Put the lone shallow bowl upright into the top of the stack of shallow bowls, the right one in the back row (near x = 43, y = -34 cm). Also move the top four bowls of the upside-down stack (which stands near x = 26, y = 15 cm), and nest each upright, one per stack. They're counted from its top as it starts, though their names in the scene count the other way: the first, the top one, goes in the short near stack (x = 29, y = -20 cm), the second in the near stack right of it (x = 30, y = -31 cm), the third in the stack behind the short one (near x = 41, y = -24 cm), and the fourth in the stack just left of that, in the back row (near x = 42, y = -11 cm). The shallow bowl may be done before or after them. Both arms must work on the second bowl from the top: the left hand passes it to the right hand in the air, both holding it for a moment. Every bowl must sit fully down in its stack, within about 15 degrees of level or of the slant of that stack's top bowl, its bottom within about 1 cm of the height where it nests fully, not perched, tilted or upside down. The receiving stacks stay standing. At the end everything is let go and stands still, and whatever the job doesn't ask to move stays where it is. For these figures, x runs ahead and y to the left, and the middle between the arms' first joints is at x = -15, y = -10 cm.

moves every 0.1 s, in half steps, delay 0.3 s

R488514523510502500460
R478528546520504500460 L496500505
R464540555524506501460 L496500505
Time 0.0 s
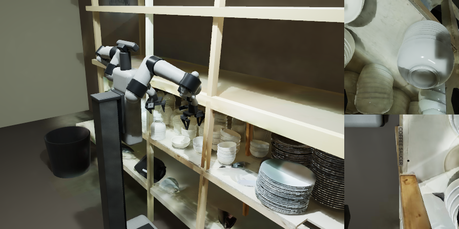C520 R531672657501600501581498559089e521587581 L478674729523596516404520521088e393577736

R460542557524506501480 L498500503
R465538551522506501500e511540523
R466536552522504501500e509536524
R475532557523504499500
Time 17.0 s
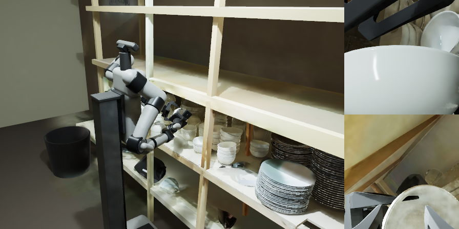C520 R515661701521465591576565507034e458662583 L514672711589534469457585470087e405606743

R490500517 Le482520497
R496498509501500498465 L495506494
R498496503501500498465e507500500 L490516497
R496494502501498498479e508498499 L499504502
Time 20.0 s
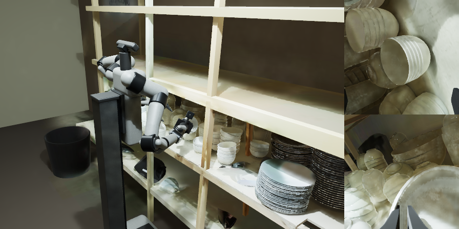C520 R524677701518496598590541485006e476658578 L494681729576564493436576501088e393593741

R528526489469502475494 L469518535533502522500
R523526489468504476494 L471518533533502522500
R520522493469504477494 L473514533533502522500
R522518494471504476494 L477514528532504521500e513494500
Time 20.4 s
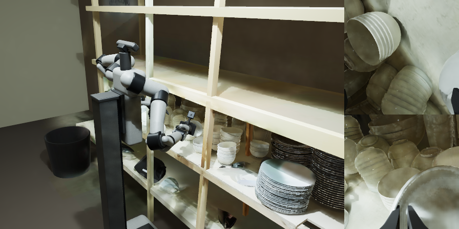C520 R530683699521515597594523476006e483654576 L487687736564576509424562518088e392591740

R522518494469502475494e540480503 L481512528532506521500e516496502
R522514494471502476494e538482506 L492508534533508519500
R519506494480502483494 L504498525523504509500
R518504496483504482494 L498504513518506509500
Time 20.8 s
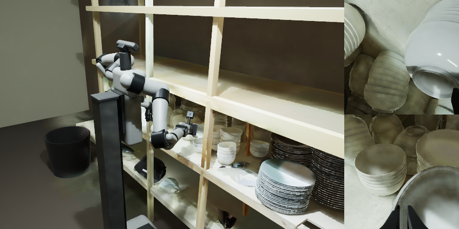C520 R532689698526532591596504472006e488652576 L479692741551583525415542532088e392590740

R514508498480504483494 L489510514522506514500
R513508500482502484494 L492508514520504513500
R516500502485502484494 L500502513519506512500
R515500504483504482494 L499504514520506513500
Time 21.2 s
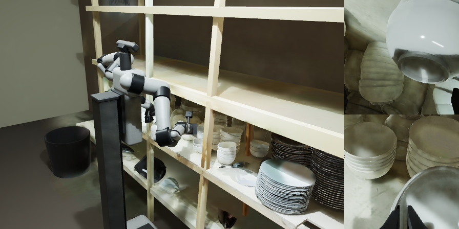C520 R534692697530543585595489472006e493650577 L478693745544582537414528542088e394591740

R513502502480504483494 L498506513520506513500
R512496504488502486494 L500504507514506508500
R515494504489502484494e496510515 L500502507516508509500
R513500502483504482494e496514519 L499502512520508513500
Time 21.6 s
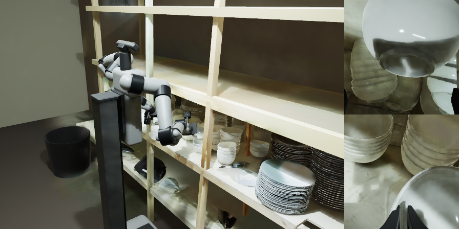C520 R535695697535551579594477474006e495650579 L477694748539580547413514548088e396593741

R505500504488502489494 L501504506512506507500
R501496506 L504500501
R512494501
R512494501
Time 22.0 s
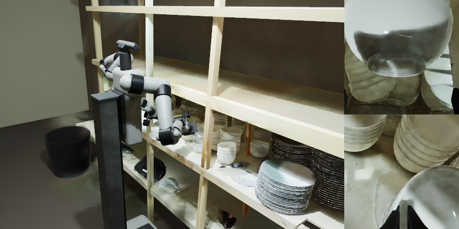C520 R536695697539556573591466476006e495651582 L477695749535577554415502553088e397594741

R510496500
R510496500
R508498499
R506498499
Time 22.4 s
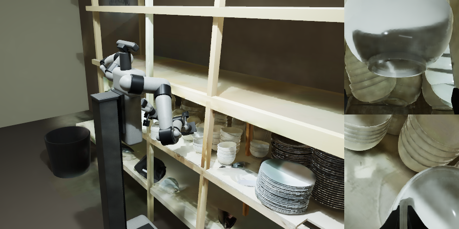C520 R535695697539556573591466477006e495651582 L477695749535576554415502553088e398594741

hold
hold
hold
R506512499496500502494 L502514501
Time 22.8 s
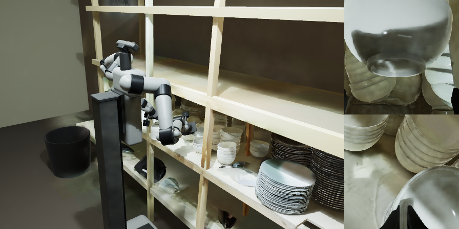C520 R536695697540556572591465477006e496651583 L477695749535576554416501554088e398595741

R510522500493500502494 L503530502502500501500
R513532502490500503494 L508544503
R512538501489500504494 L507552498
R506530502491500506494e494512518 L509542502500498500500
R502522501492500504494e490512513 L506534499
R499516502495500504494 L507524498
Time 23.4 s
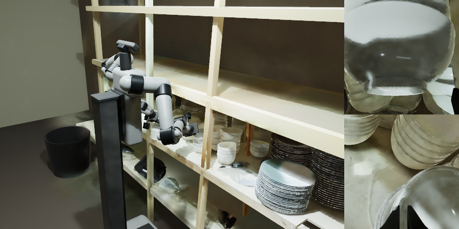C520 R539699697541559570591464477006e496652585 L477701750535576555416500554088e400599742

R500518497495500504494 L503518500
R498512499496500502517 L502508501501500498460
R497506500497500500517 L502502501501500498460
R497502500499498502515 L502500501501500498460
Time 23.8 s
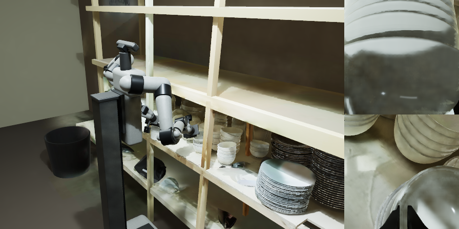C520 R540703698539563567591465479006e496653587 L478707750534576555415499553088e403604742

R495506496 L502500501500498500460
R494508495 L502500501500498500460
R491508498
R494506498
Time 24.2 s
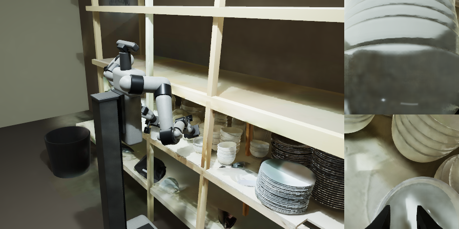C520 R541703698540563567591464479022e496654588 L478708750535576556416499554086e403605742

R495494496504500501500 L503484500
R494480498511500498500 L503470500
R490472500520500503500 L500456497
R483472500524500511500 L504442498500502497490
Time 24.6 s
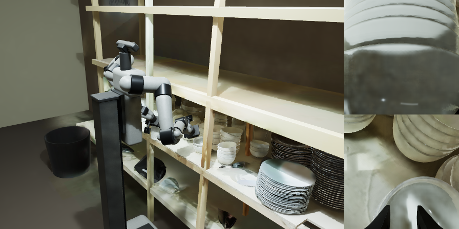C520 R541703698539563567591465480022e496653587 L478708750535576555416499554086e403605742

R480472497527498517513 L512444491490500493490
R476472499527498520513 L518450483483498490490
R476474499529498521508 L527460470474498485490
R473474503529496521500 L537458467470496483490
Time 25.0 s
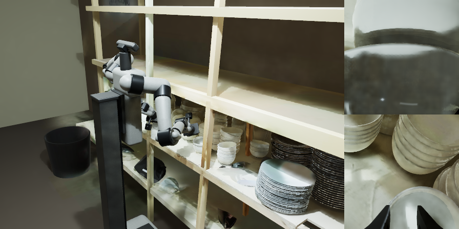C520 R539697698537555575593471476024e493653584 L480700748536576554415503553086e401600742

R474476501529496521500 L539462464470498480490
R474472501529498521500 L535468463468498479490
R476472499529498521500 L531474468467496481490
R474472501529498521500e492492481 L529476467467496481490
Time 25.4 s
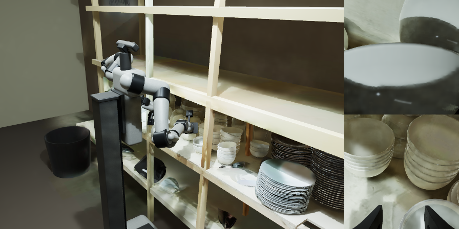C520 R535691699529543585596489473034e489654579 L486693741543581539415521549086e399596742

R477472501529498521500e496492485 L531478465467498481490
R480472500529498521500 L528480466467498481490
R480476497529498521500 L527482467469498482490
R480476497529498521500 L525482466467498481490
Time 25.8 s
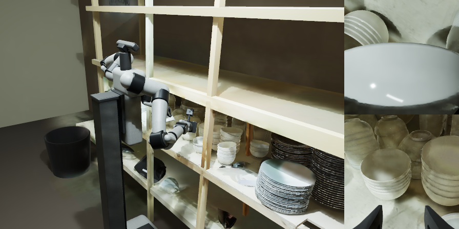C520 R531684700522528593596509474034e485654576 L493688734554581521419544539086e398594742

R481474498529500521500e488500493 L527482467467498481490
R483472500529500521500e491500496 L525484469467498481490e510502503
R480472500529498521500 L525484469468498479490e510506503
R481474498527498520500 L531478471469498477490
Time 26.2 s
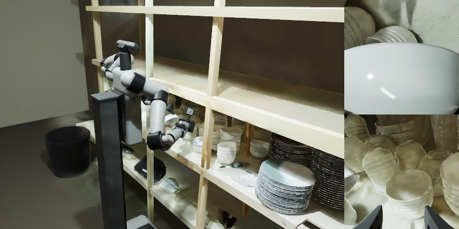C520 R527678700517512598594527480034e482654575 L499684728565576504426562525086e398595742

R481474498529500521500 L533474465467498478490
R483470500531500523500 L529480467466498479490
R483472500531500523500e486506505 L527480470466498479490
R483472500529500521500e492504504 L525478469467498481490
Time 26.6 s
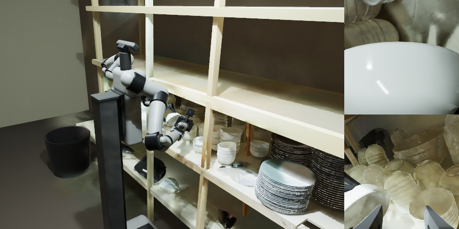C520 R523671700515495599590542488034e479655574 L504681722575566490435575507086e400598743

R491484498516500512500 L515484476480500487490
R494480498519500512500 L518480476480500487490
R488472499527500517500 L523474472472498481490
R486474499527500520500 L527470470470498480490
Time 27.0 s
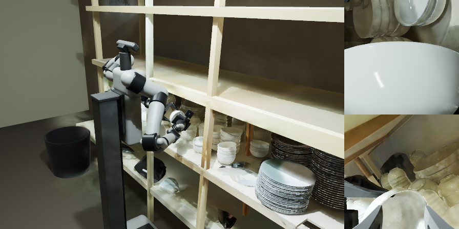C520 R519666700516479596583556499034e476656575 L509678718582552479445583489086e401602743

R488482499521500518500 L520474473473498483490
R497490498513502510500e498502503 L510484483484500491490
R501496498505502504500e506498499 L505492494495500496490e494514498
R504502498 L501496498e491508498
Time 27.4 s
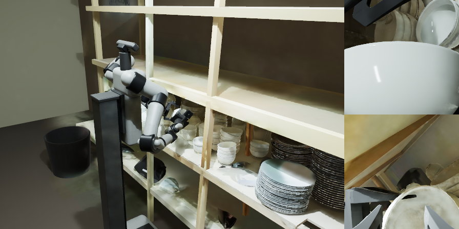C520 R517661700517465592577563510034e473658577 L513673713588538472454585473086e402606743

R505500496 L498496496
R505502496 L495500494
R505502496 L496498495
L498496499
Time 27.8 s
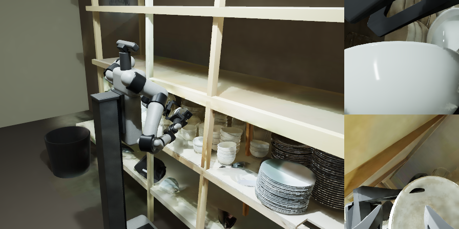C520 R515660700518462591575565512034e472658577 L516671712590533471458585469086e402610743

hold
hold
hold
hold
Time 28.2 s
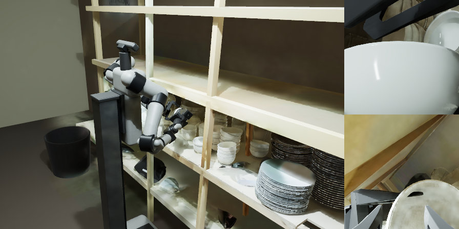C520 R516660700519462591575566512034e473658577 L515672711589534471458585469086e402610743

R495500514
R488498526
R485496534
R485496531
R487500525 Le490512497
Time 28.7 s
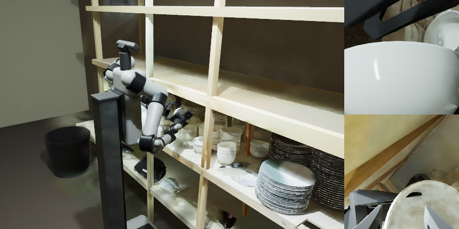C520 R516660701519462591574566512034e472658578 L515672711589534470458585469086e402610743

R487502520 Le488514496
R493502512499498502465e510500507
R495502506499498502465e512498501 L496508499
R498500503498498499479 L500502503
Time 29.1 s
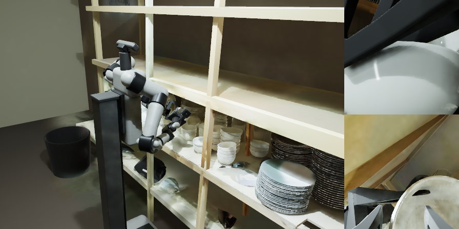C520 R513660706520461590574566512034e471660582 L515670711590533471458586470086e401610743

R498498503501498498492
R498498503501500498492
R498498503501500498492
R497498500
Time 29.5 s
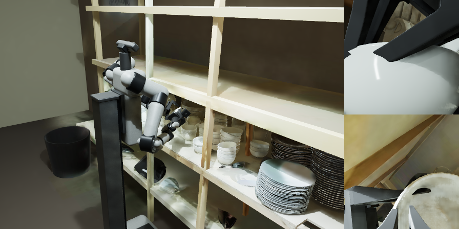C520 R513660707519463591574566511008e472660582 L515671711589534470458585469086e401611742

hold
hold
hold
hold
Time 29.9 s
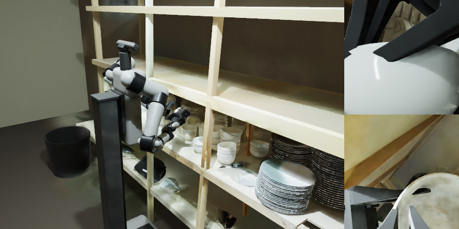C520 R513660707519463591574566511008e473660582 L515671711589534470458585469086e401611742

hold
L500500500500500500514
L500500500500500500505
hold
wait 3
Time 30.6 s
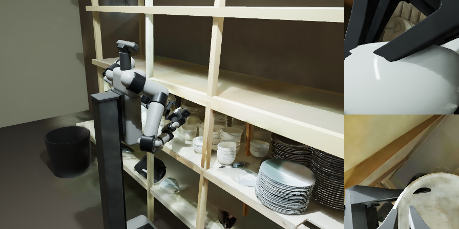C520 R513660707519462591574566512008e473660582 L515671711589534470457585469087e400611742

hold
R505500496 L489500514
R509502492 L481500528
R523508482490504497492 L468508543505500504500
R535514476483508492492 L460516550510498507500
R547524473474512488492 L454522548519498512500
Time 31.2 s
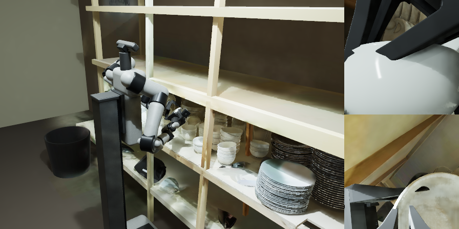C520 R513661707519462591574566512008e473660582 L514671712589534469457585469088e400610742

R550528473470514487492 L455526544526500515500
R556526472466516485492e547468470 L456530542530500517500
R553522475466514485492e549466474 L455530534528500519500
R553518475466514485492 L458528533530500520500
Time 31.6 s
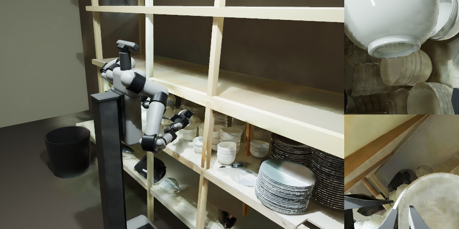C520 R520664702524473593578563499008e476657578 L507674721587541473453585477088e397604742

R553516475466516485492 L458528533530500520500
R551516475468516486492 L462526531528502519500
R552516474467518488492e542470487 L463526530528502519500
R552512474467518488492e543470489 L466522529530502520500
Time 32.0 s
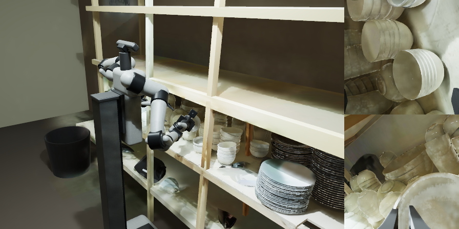C520 R530670697533493594581553476008e484652573 L499680728582555483443582494088e394598742

R553508475465516487492 L467522528530502520500
R551510475465516487492 L468520526528502519500
R552508474465516487492 L468520526528502519500
R552506474467516488492 L471518523528504519500
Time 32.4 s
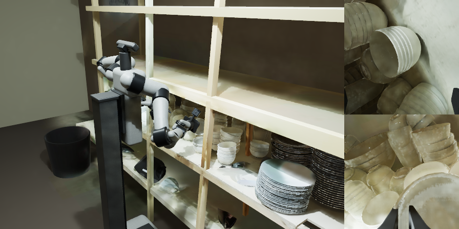C520 R540674691544512589580539455008e490647571 L492685733573568495433573511088e392594741

R553504472467516488492e458544519 L473518523528504519500
R550504473467518488492 L476518522528504519500
R539514471469520495492 L477516521528504519500
R539516471468518496492e454552548 L481514518527504517500
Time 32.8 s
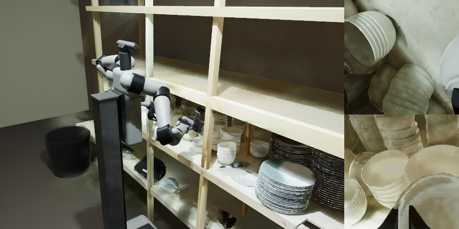C520 R550677686555529579577519439008e493646572 L487689738564576508425560527088e392592740

R551506468467518491492 L484514515528504516500
R549500471470516490492 L484514515528506516500
R550502470467516491492e494526548 L487514510527506517500
R553502465466518489492e499522549 L491514508527506517500
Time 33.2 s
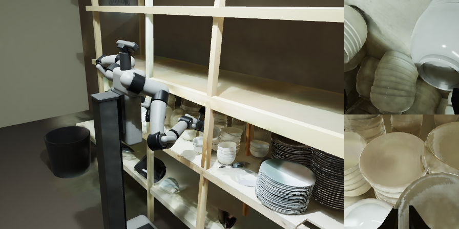C520 R558681680565543563570499429008e483657579 L481692743554581523419542540088e391592740

R549504467467516491492 L493512510526506515500
R532498481480510493492 L499508504516504509500e516504502
R529498481483508492492e501508526 L496508505514502508500e516502502
R529500477482510494492e499510529 L504500511517504508500
